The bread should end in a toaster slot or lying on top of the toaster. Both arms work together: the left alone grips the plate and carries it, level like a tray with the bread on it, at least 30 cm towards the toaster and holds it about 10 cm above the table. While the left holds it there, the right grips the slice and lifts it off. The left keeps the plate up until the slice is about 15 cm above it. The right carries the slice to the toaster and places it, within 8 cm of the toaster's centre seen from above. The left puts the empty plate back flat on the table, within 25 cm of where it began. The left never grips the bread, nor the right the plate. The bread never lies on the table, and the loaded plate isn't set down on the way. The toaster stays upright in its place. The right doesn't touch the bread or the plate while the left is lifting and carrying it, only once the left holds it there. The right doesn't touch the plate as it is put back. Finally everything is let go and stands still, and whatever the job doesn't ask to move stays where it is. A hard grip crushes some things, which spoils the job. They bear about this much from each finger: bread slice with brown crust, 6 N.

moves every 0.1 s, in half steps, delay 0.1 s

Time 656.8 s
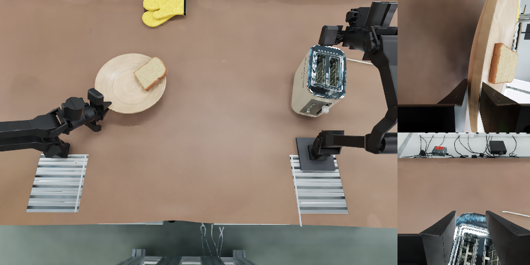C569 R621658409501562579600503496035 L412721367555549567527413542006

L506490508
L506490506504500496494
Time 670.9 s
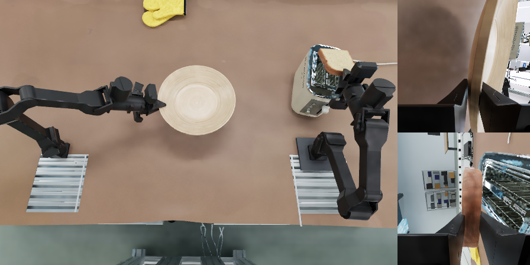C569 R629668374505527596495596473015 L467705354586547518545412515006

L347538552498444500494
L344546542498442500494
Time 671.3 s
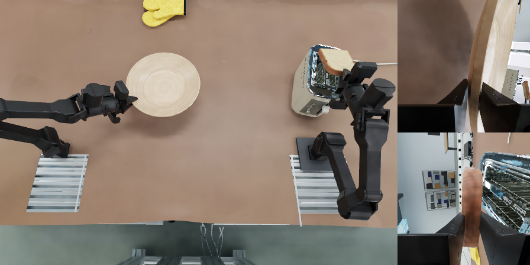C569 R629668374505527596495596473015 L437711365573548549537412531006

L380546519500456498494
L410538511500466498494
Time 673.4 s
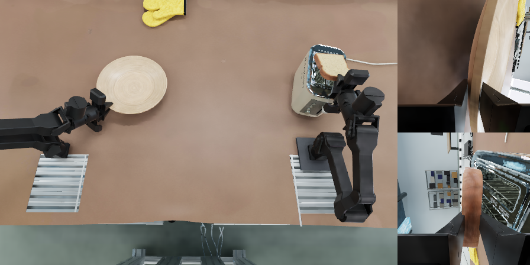C569 R628676374505523597495597477015 L412724367554553565530416544006

R500506500 L498504498
L496506498496498502494
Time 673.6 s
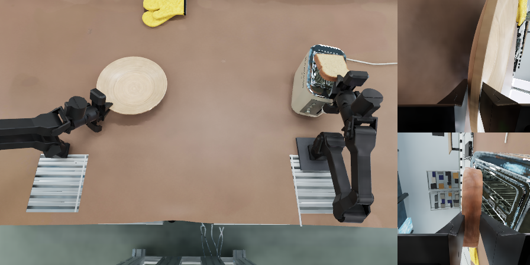C569 R628677374505522597495597478015 L412724366554554565531416545006

L496508496
L496506496496500502494
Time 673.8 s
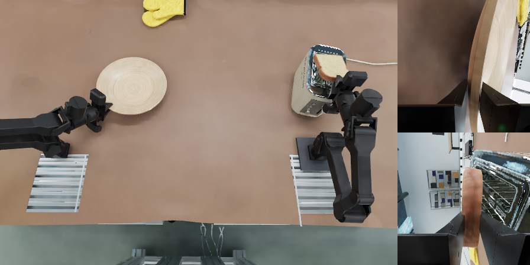C569 R628677374505522597495597478015 L412725366553555564531417546006

L496508494496500504494
L498506496
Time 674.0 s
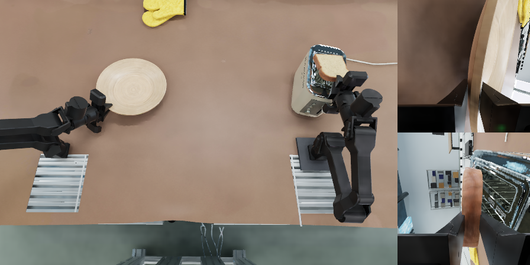C569 R628677374505522597495597478015 L411725366553556564531417547006

R500500500500500502516 L498506498
R502500500500500500516 L494510496496500504494
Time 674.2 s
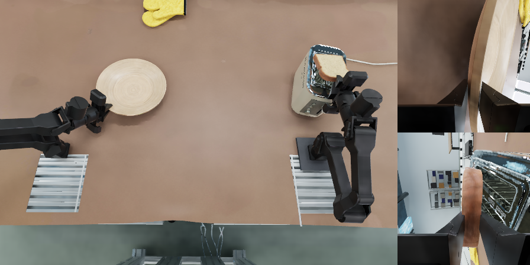C569 R628678374505522597495597478019 L411725365552557564532418547006

R500500500500500500508 L494512494494500504494
L494510494496500504494
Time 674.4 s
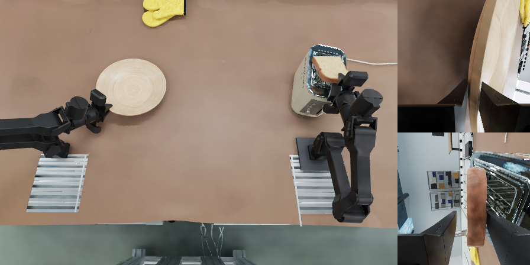C569 R628677374505522597494597478031 L411726365552558563533419548006

L496508496
L496506498
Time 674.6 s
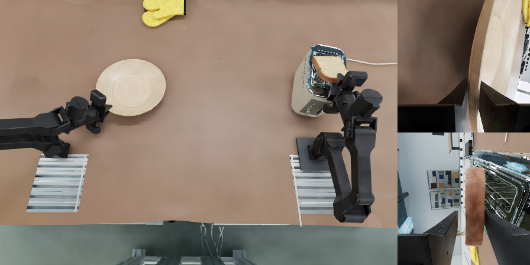C569 R628677374505522597495597478030 L411726365551559562533419549006

L496506498
L498506498
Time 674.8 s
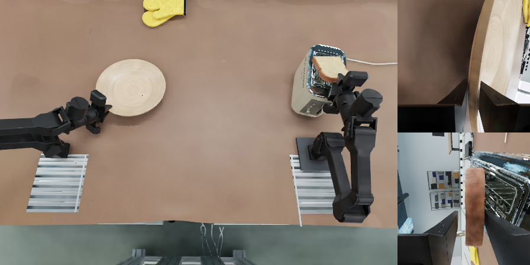C569 R629677374506522597495597478030 L411727365551559562533419549006

L498506498
L496506500
L498504500
hold
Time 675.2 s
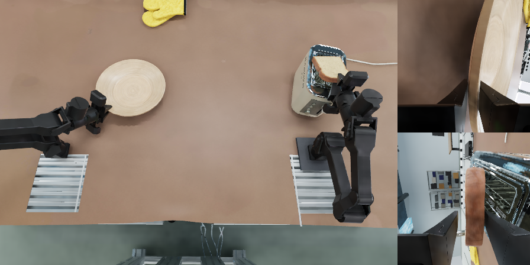C569 R629677374506522597495597478030 L410727365551559562533419549006

hold
hold
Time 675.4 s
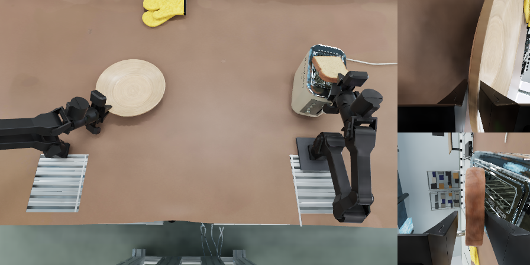C569 R629677374506522597495597478030 L410727365551559562533420549006

R500504488496500500500 L500500500498500500540
R498506478490500500500 L500500500498500500540
R498506476490498500500 L500498500500500500540
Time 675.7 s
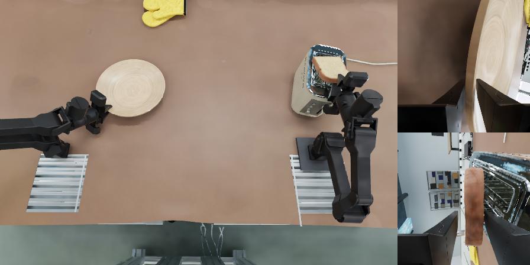C569 R628678373505524597495597476030 L410727365551560562533420550023

R496506476490498502500 L500500500500500500522
R498508474490500502500
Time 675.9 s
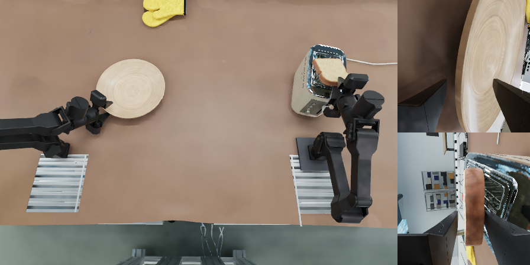C569 R628679370505528596494596473030 L410727365551560562534420550053

R498508476490500500500
R500492484492500500500 L498496494
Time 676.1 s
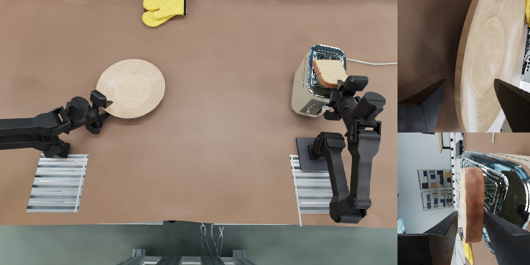C569 R628680368505531595494595469030 L410727365551560562533420550056

R498478490494500500500 L494492490
R498470490494500500500 L492488490
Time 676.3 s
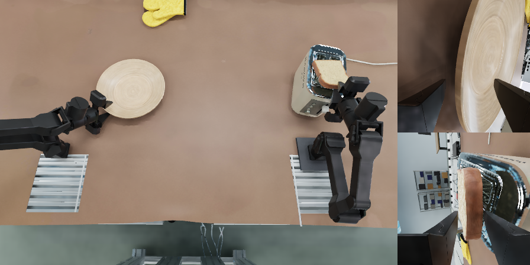C569 R628679366504533594494594467030 L410727364551560562534420550056

R500474490492500500500 L490490492
R500476492492500502500 L494490490
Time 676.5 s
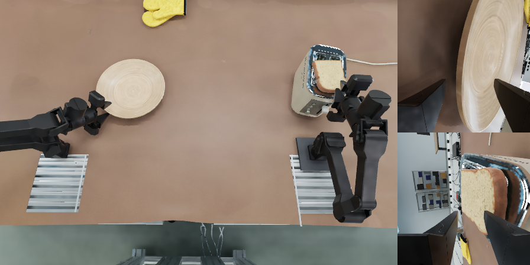C569 R628676365505535593494593465030 L409726363551560562534420550056

R498480494492500500500 L494490492
R500480494494500500500 L494492494
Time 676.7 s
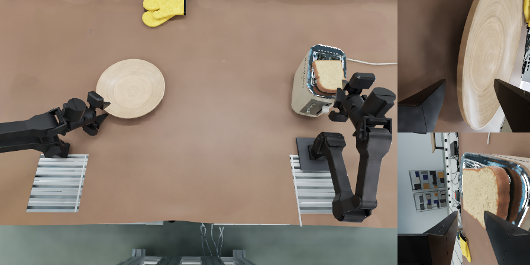C569 R628673364504538592494592462030 L408725362551560562534420550056

R502482494494500500500 L494492494
R500484494 L496494494
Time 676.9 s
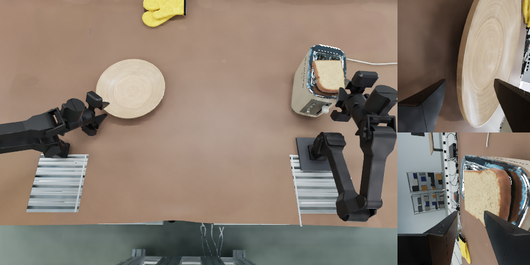C569 R628671363505540592493592461030 L408724362551560562534420550056

R498486494496500500500 L496494494
R500492498 L498496496
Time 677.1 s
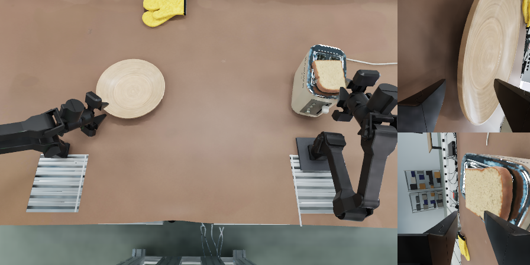C569 R628670363504541591494591459030 L407724361551560562534420550056

R500498500498500500530 L496494496
R500500500498500500530 L494492494
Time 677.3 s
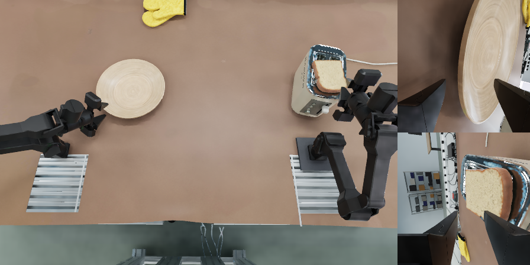C569 R628669362505542591493591459037 L407723360551560562534420550056

R498500500500500500517 L494492494
L496494494
